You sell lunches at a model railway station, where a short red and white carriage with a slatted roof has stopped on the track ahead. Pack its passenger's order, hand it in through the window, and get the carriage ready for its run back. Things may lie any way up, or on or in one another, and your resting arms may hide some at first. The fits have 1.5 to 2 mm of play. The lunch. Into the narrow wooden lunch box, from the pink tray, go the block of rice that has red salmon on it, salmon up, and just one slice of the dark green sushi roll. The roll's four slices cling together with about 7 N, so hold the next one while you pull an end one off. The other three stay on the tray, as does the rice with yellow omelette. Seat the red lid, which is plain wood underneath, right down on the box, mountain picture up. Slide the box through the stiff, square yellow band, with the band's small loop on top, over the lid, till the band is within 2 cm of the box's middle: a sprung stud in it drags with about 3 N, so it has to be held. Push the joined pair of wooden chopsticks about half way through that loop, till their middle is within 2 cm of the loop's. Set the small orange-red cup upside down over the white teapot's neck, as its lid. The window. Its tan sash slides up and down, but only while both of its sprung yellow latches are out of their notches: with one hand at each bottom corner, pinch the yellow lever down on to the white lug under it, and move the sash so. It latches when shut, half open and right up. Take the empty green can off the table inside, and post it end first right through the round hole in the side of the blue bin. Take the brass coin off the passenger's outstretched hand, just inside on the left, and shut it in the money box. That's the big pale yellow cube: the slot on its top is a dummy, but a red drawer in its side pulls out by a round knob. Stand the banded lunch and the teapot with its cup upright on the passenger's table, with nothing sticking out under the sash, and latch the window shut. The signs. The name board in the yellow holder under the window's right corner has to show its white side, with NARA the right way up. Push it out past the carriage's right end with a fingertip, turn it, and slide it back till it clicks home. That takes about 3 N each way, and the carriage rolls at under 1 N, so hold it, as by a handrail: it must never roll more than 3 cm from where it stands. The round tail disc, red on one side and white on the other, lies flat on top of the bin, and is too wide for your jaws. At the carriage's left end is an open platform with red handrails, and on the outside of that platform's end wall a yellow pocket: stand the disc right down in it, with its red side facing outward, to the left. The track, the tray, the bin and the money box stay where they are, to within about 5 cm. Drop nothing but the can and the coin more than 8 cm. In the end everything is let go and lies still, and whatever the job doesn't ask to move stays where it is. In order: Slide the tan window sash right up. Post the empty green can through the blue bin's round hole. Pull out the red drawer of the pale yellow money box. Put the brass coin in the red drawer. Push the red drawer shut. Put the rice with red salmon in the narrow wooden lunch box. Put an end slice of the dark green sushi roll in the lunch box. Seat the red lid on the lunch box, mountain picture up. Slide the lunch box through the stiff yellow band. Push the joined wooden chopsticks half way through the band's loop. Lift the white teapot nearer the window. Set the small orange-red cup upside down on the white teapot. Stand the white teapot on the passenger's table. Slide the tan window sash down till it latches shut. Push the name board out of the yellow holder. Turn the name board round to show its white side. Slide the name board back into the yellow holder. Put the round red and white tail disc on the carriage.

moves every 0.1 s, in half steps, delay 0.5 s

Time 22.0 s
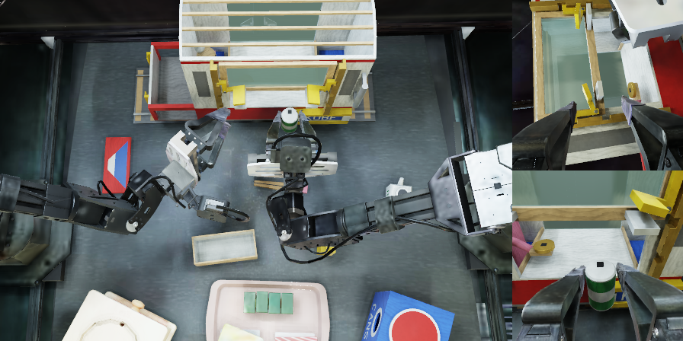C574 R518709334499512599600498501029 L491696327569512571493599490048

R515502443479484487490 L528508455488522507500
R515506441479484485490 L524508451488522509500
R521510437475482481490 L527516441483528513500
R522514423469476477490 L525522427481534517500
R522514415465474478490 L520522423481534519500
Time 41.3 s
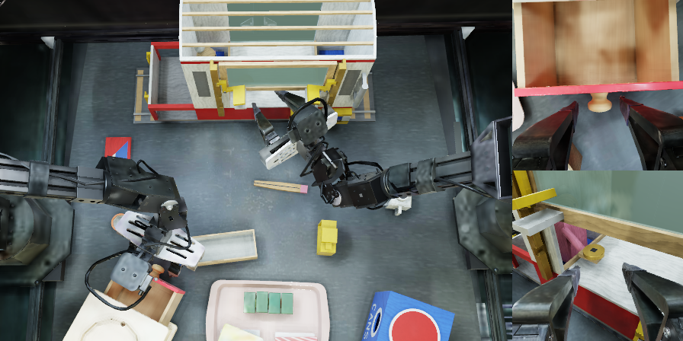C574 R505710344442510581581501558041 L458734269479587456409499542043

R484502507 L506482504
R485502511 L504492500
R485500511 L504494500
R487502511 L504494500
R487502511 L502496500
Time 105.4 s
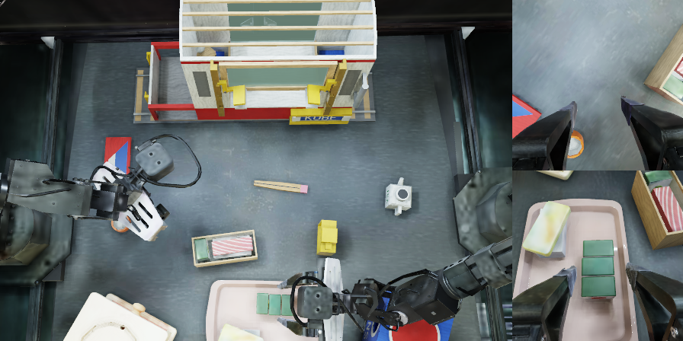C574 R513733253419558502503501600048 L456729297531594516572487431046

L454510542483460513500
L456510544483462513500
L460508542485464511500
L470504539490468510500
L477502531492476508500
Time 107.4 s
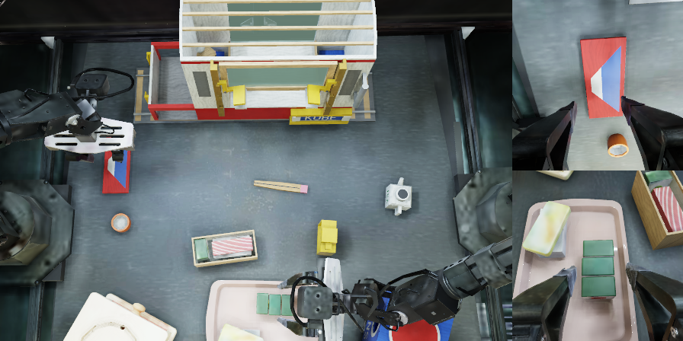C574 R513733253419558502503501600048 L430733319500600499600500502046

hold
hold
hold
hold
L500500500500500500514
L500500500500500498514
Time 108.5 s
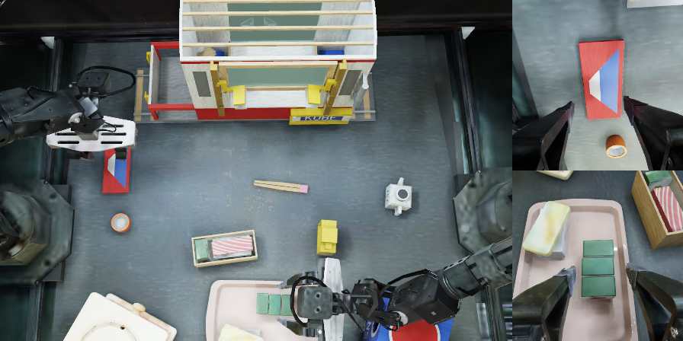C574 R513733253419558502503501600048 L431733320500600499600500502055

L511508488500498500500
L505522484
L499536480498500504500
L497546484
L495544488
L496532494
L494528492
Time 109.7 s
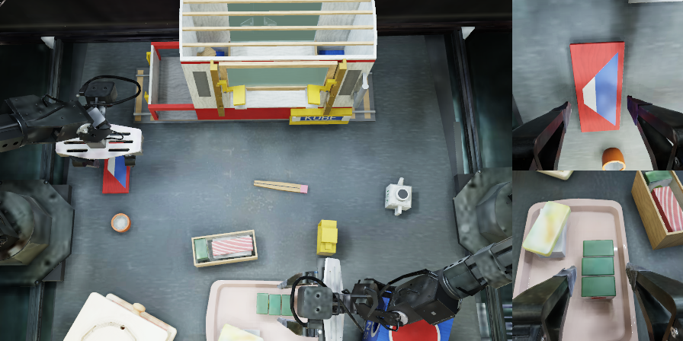C574 R513733253419558502503501600048 L432740319500600499600500504059

L496510496
L500504500500498500500
L502502500
hold
hold
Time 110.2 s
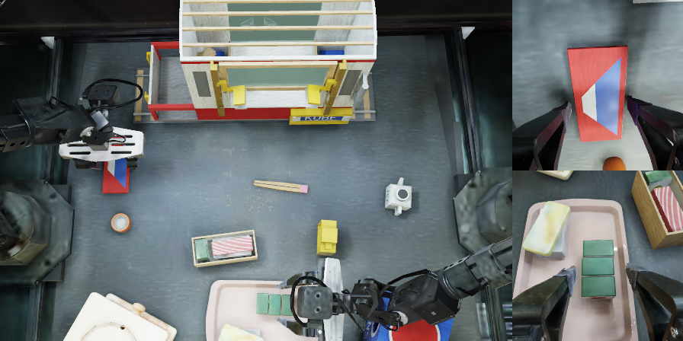C574 R513733253419558502503501600048 L432744319500600499600500504059

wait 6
L498504496
L500502500
L498504498
hold
hold
hold
hold
hold
L500506498
L500510500
L500510500
L500510500
L500510500
L500510498
L500510498
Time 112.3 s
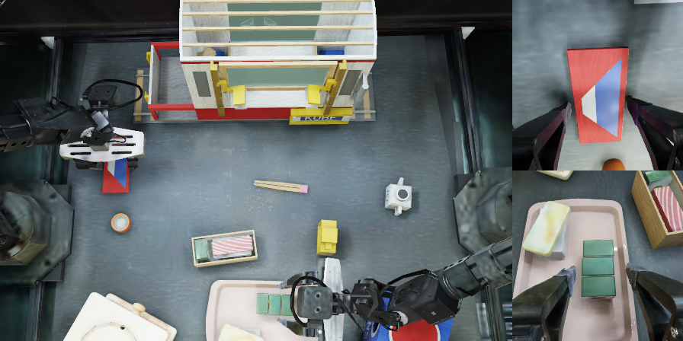C574 R513733253419558502503501600048 L432744319500600499600500504060

L500510498
L498510498
L500510500
L500510500
L498510498
L500510498
L500510498
L500510498
L500510498498502502460
L498510498498502502460
L500500500500500500460
L500500500500500500460
L498502498500500500460
hold
L504468494500504502490
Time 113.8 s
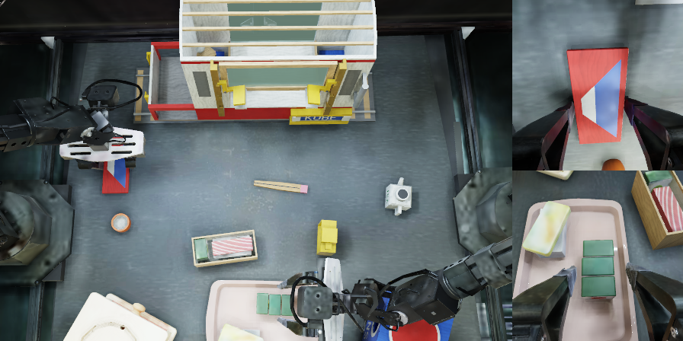C574 R513733253419558502503501600048 L432744319500600499600500505051

L508434492500508502490
L527430483500520502490
L541446474500532502490
L550466464500542504490
L556474462500544504490
L556480459500546504490
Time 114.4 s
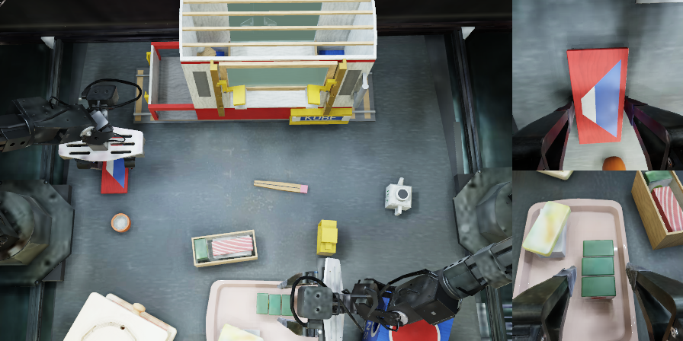C574 R513733253419558502503501600048 L432742319499600499600501505051

L554482458500546506490
L556482459500546506490
L556482459500546506490
L558482461500546504490
L556482459498544504490
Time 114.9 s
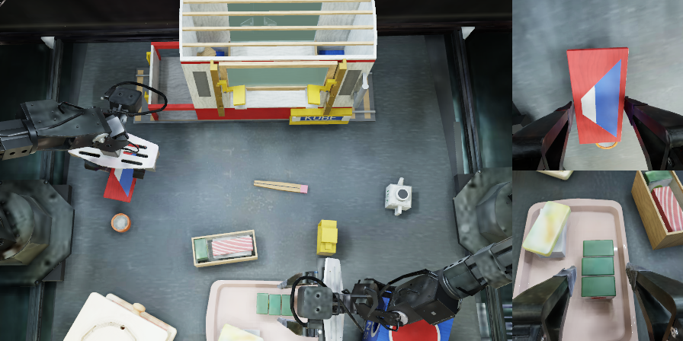C574 R513733253419558502503501600048 L440733312496600498598504480051

L556480459498544504490
L556480459500544504490
L558480457500546504490
L556480457500546506490
L556480457500544506490
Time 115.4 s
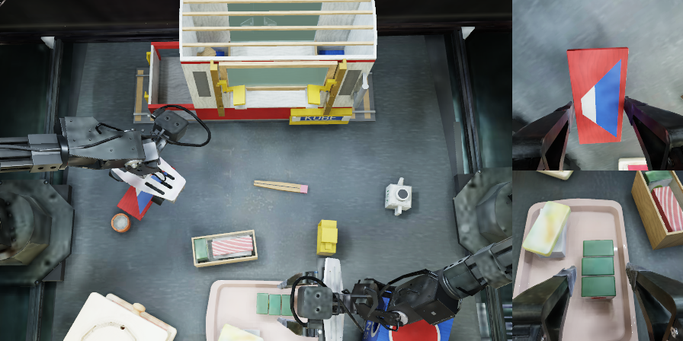C574 R513733253419558502503501600048 L452730303491600499585507449051

L558480457500544504490
L556480457498544504490
L556478457498546504490
L558478455498546504490
L554478458500542502490
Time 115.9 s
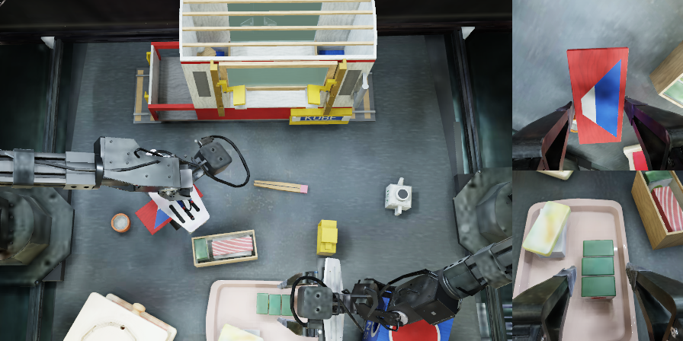C574 R513733253419558502503501600048 L463728295487599502563510423051

L538482468500528500490
L533484475500522500490
L531488477500522500490
L529488477500520500490
L523488481500516498490
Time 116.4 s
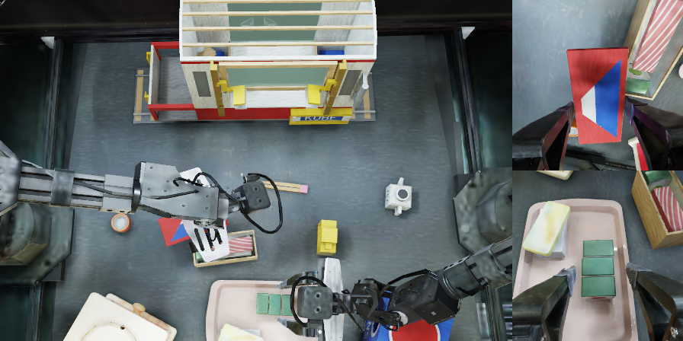C574 R513733253419558502503501600048 L474726287483598505534510406051

L519492485500510498490
L517496489500506496490
L513500489500506498490
L515500489500506496490
L515500489500506496490
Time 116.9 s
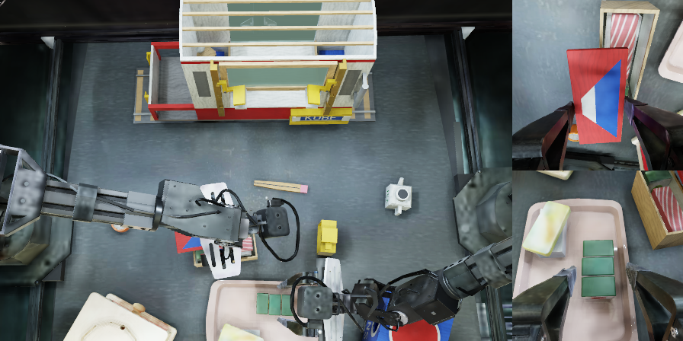C574 R513733253419558502503501600048 L480725282482598507518511402051

L515498489500506496490
L510494490
L510488492
L506486492
L506486494
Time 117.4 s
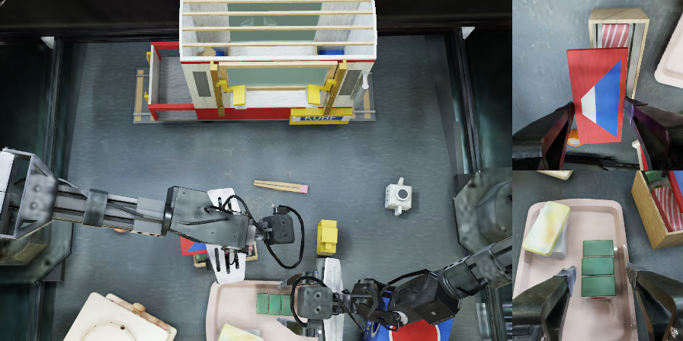C574 R513733253419558502503501600048 L482728281481598508515511402051

L506486492
L508484492
L504488494
L504488496
L502490498
L502492500
L502494500
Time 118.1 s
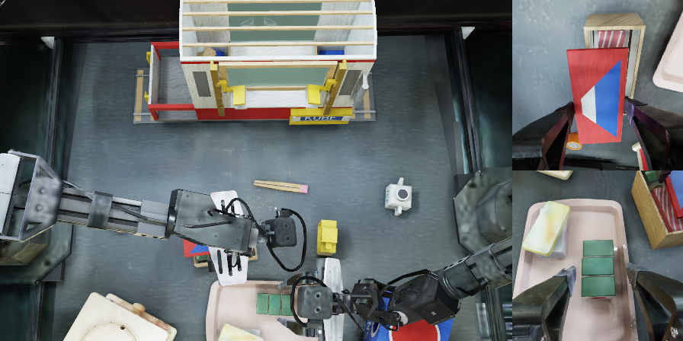C574 R513733253419558502503501600048 L483729280481598508514511402051

L502496500
hold
hold
hold
hold
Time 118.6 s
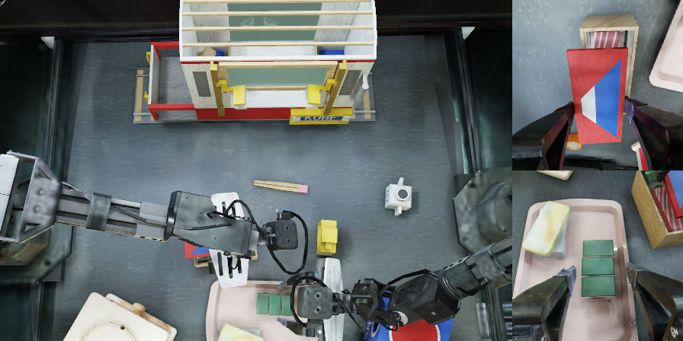C574 R513733253419558502503501600048 L484728280482598508513511401051

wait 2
L506506494498498500490
L513512487498494502490
L515516487
L513526487
L500534492
L490536496
L488530499500498506490
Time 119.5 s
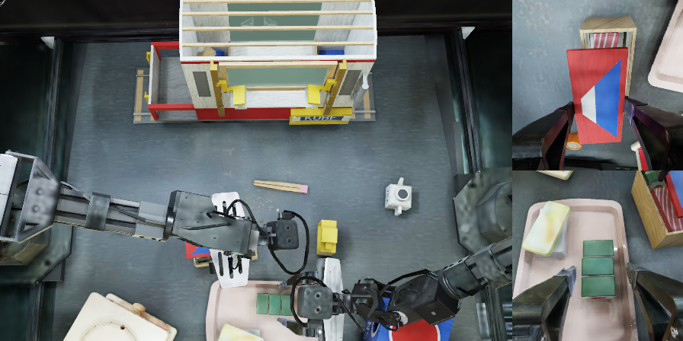C574 R513733253419558502503501600048 L485727279484598508513510401051

L486528501502498508490
L494520496500498506490
L502516494498498504490
L498514500490496498490
L494514504484496491490
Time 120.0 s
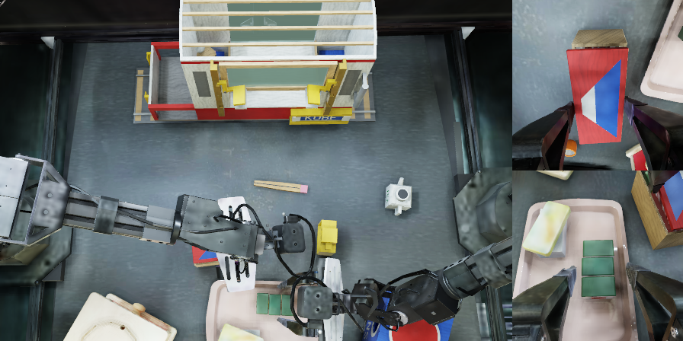C574 R513733253419558502503501600048 L487729278485599507514509402051

L490514510486494493490
L491510514490494490490
L490512508495496488490
L490514502499498484490
L490514500501498484490
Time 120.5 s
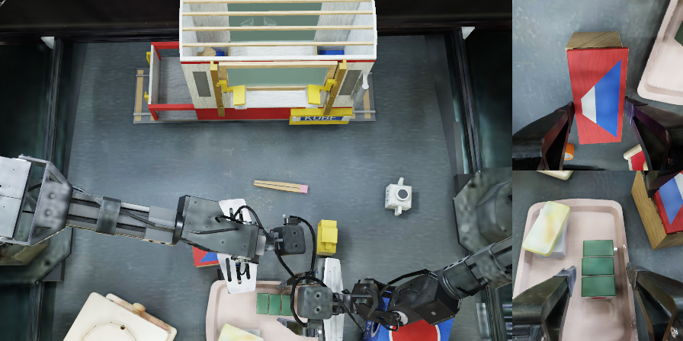C574 R513733253419558502503501600048 L487731276486599504515506401051

L494514500500500490490
L498514496
L496514498
L494512500
L494512500
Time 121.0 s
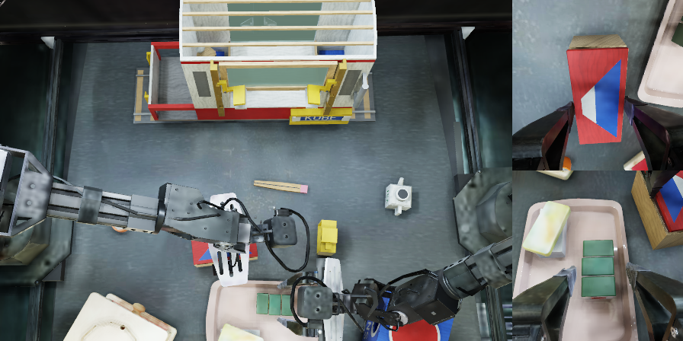C574 R513733253419558502503501600048 L487732278497600499516499401051

L494512500
L492514500
L494512500
L492512500
L492510500
L496508502
L496506500
L498504498
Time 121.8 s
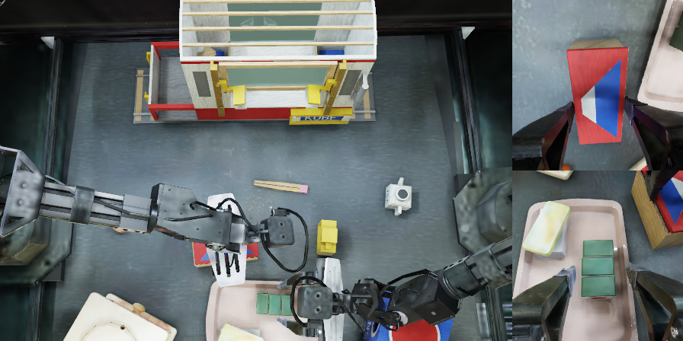C574 R513733253419558502503501600048 L487732277501600499516499401051

L498504498
L498504500
hold
L498504500
hold
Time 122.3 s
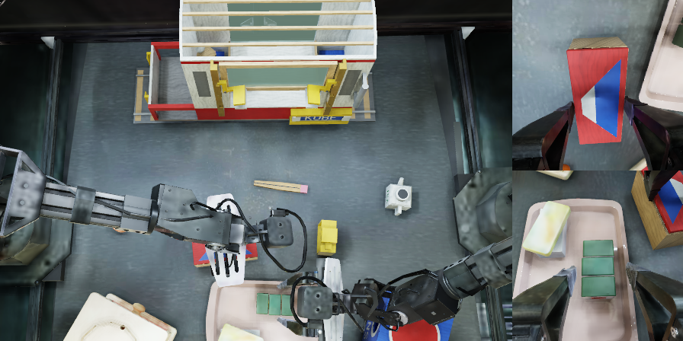C574 R513733253419558502503501600048 L487733278500600499516499401051

hold
hold
L500502498500500500514
L498502500500500502510
L500502500500500502508
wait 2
L502494500
L504492500
L504500502
L504508500
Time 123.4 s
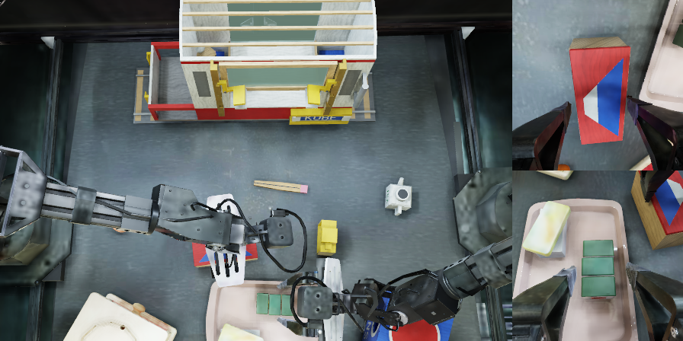C574 R513733253419558502503501600048 L487734277499600499516499401059

L502512500
L500518500
L500518500
L498520502
L498516500
L498510502
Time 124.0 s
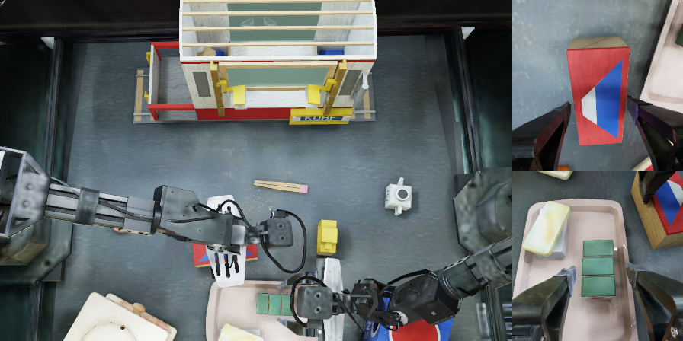C574 R513733253419558502503501600048 L487735277499600499516499401059

L496506500
L498504502
hold
L498504502
hold
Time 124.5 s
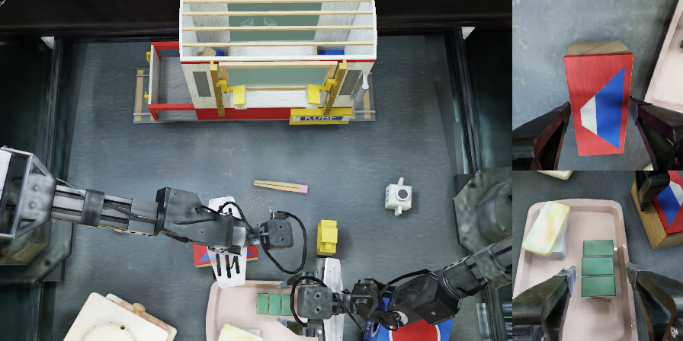C574 R513733253419558502503501600048 L487738277500600499516499401059

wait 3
L500500500500500500460
L500500500500500500460
L500500500500500500460
L500500500500500500460
L500500500500500500460
L502490506
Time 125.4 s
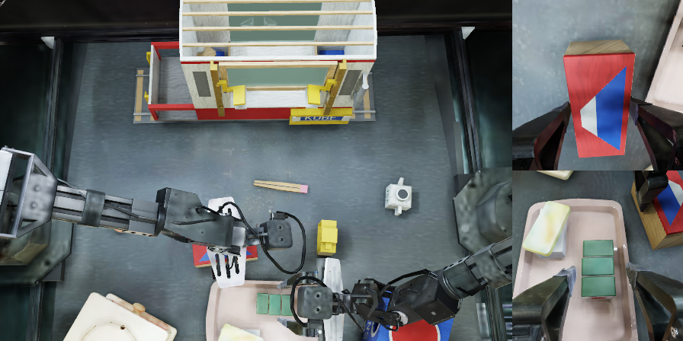C574 R513733253419558502503501600048 L487739277499600499516499401056

L507480512
L511482527500502500490
L519482533
L522484535500502496490
L519488523
L517494519
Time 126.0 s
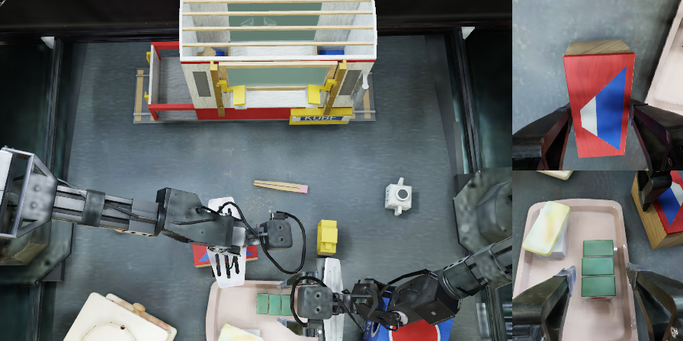C574 R513733253419558502503501600048 L486739277499600499516499401052

L517496517
L517496521
L517494517
L515498513
L514504509
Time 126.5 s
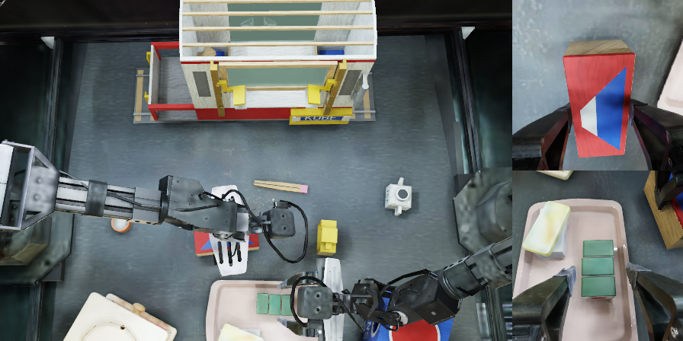C574 R513733253419558502503501600048 L487737282498600499514500401052

L512504507
L510500504
L510500506
L510500506
L510500504
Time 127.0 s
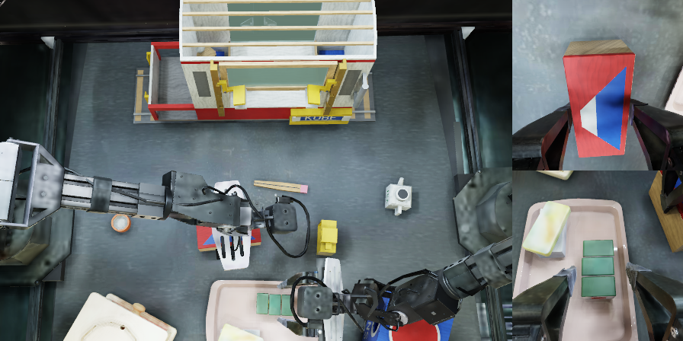C574 R513733253419558502503501600048 L488738285498600499514500401052

L510500506
L510500506
L510498506
L508500506
L510500504
L508500506
L508500506
L508500506
L508500506
L508500506
L506500506
L508500504
L506500506
L506500506
L506498504
L506500504
L504500506
L506498506
L504500506
L506498506
L504500504
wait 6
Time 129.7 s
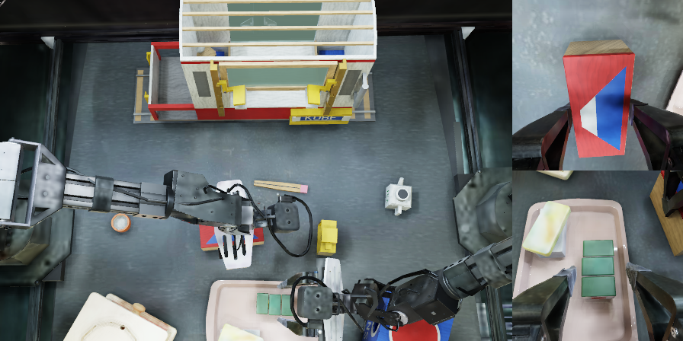C574 R513733253419558502503500600048 L490739285499600499514499401052

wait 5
R500498500500500500496 L500500504500500500514
L502500502500500500510
L500500502500500500508
L498498496
L498496494
L498496494
L500498496
R516462497500500508500 L500476498500502496500
R536426492501502516500 L500454498
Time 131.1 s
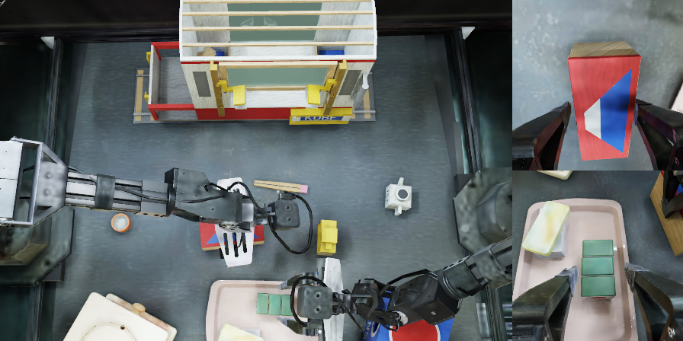C574 R513733253419558502503501600045 L490739286499600499515499401059

R548410494501504522500 L498446494497500486500
R552418502499504522500 L498450496495498478500
R543442512499504518500 L494464496495498480500
R545458530501504520500 L488474497493498478500
R552466540501504522500 L484478499493496472500
R548470540503504522500 L486480501493496472500
R550484546503502522500 L486482499493494472500
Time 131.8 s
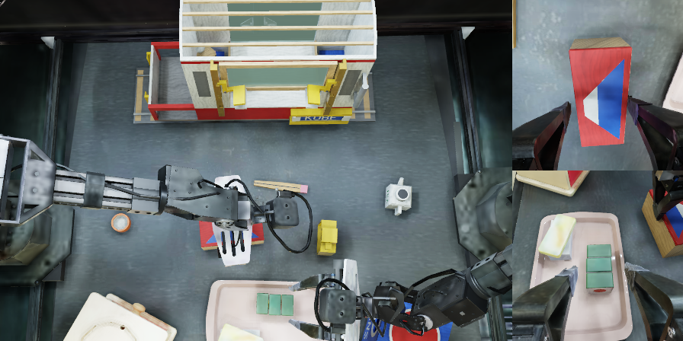C574 R519722252414551503504500600045 L490734286503600499514498401059

R552494554503502522500 L484486501495494472500
R546500554503502520500 L486488501495494474500
R540512556503502518500 L486490499495496472500
R539526558503502516500 L482492501495494470500
R533532558505502512500 L484492501497494472500
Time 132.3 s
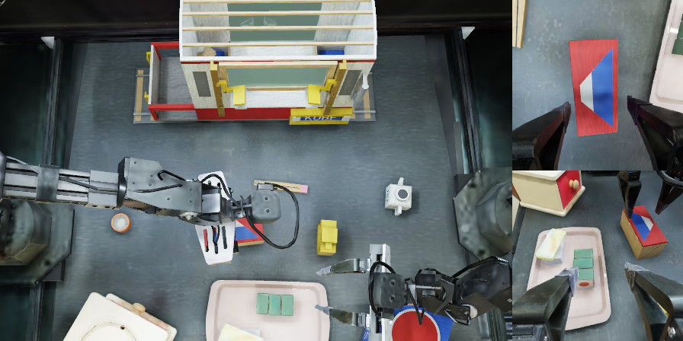C574 R529713259407537507507501600045 L488728285523597494514491401059

R531538563506502510500 L484496501497492474500
R531546567506502510500 L482498501499494472500
R529546567506504510500 L480504499499494474500
R520532543506502506500 L478504499501494468500
R513516521 L474506497502494464500
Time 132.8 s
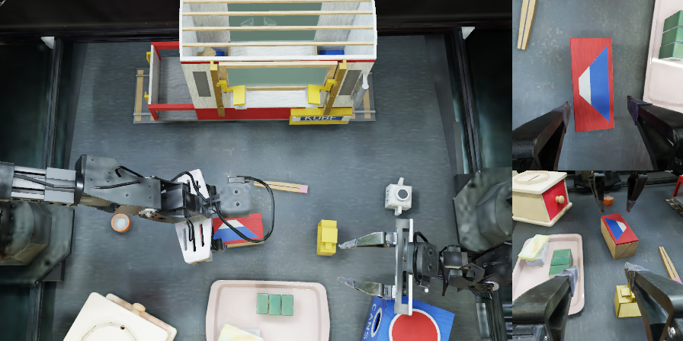C574 R538713271403522508509502600045 L486725285544590493515485402059

R510510508 L472504493504494460500
R508510508 L470508493504494460500
R508510508 L468512493508496462500
R508510508 L468514495510498464500
R508506506 L466524494515498471500
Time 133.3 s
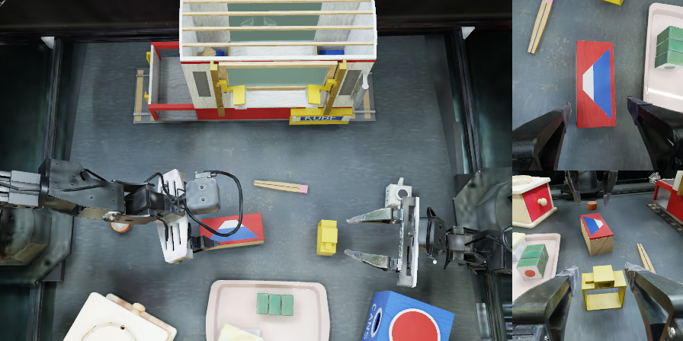C574 R542719281401513511511501599045 L483724285564577496516481403059

R504504506 L466534496517498481500
R502502504 L470530497515500487500
L474530499512500495500
L478530501512500499500
L478530501512502501500
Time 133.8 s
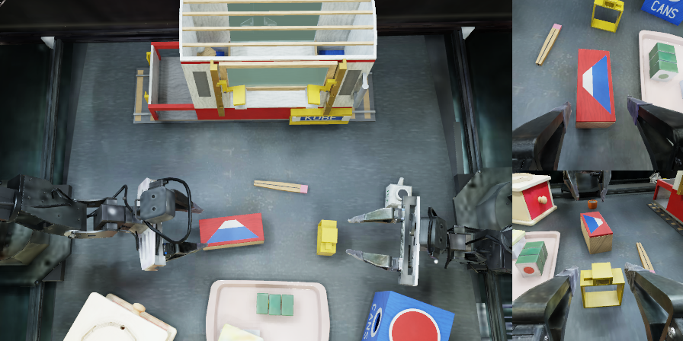C574 R543720282401513510510500599045 L478724285584554503514482403059

L476532501512502501500
L476530501512502501500
L478530499512502501500
L480524499510500502500
L482518501506500504500
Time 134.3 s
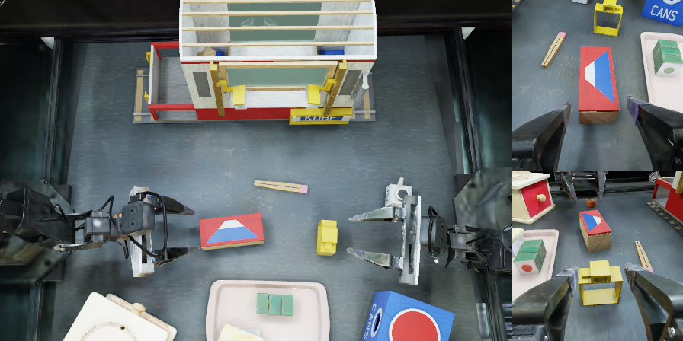C574 R543721282401514510511500599045 L475728284590543508513490401059

L484516503
L484516503
L486516503
L484516503
L488512501
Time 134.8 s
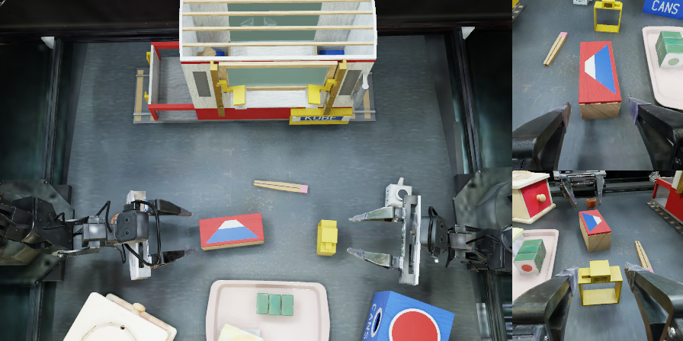C574 R543721282401514510511500599045 L473730284591540510512497401059

L494506500
L498504500
hold
hold
hold
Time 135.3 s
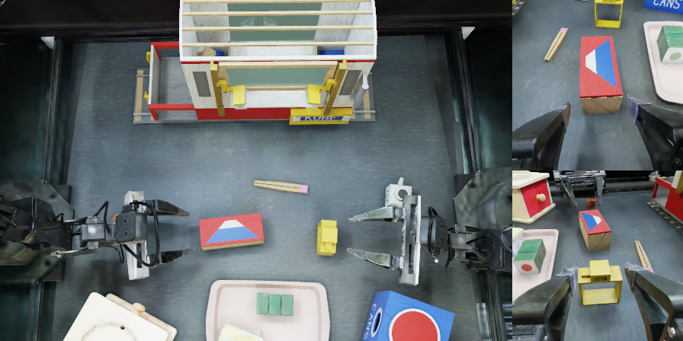C574 R543721282402514511511500599045 L472732284590542511513498401059

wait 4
R478514499498496500500 L506496496500500498500
R454528500498492502500 L514494493498498496500
R444534503 L518496491
R446532500 L522500493
R464520494 L526502499498498496500
R482510493 L528504505
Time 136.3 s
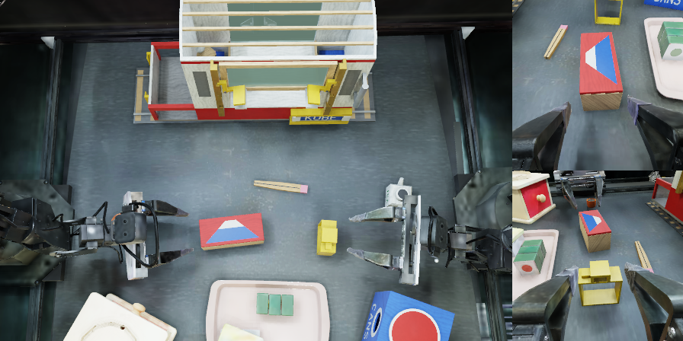C574 R543721282401514510510500599045 L471732284590542511513498401059

R492502498 L530506507498496496500
R494500498 L530506509498496496500
R494498500 L532508507
R494498498 L534506506
R496498498 L526502507
